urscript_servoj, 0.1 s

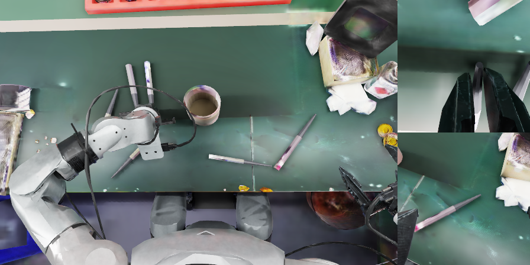R joints 28 -39 -70 -48 35 67 67, 164 -276 192, 74 32 -59, 40 -92 0, 82. L joints -57 58 -69 -10 51 -22 -65, 286 129 15, 34 3 -94, -12 99 -1, 7. Camera 156 -9 701, 12 4 -99, -1 -100 -4
servoj([0.4935, -0.6837, -1.2255, -0.8341, 0.6078, 1.1758, 1.1723]) # right
rq_move(0) # right
servoj([-0.9909, 1.0196, -1.2004, -0.1687, 0.8868, -0.3805, -1.1300]) # left
rq_move(233) # left

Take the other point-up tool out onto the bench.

servoj([-0.9859, 1.0169, -1.2020, -0.1756, 0.8891, -0.3748, -1.1391]) # left
rq_move(241) # left
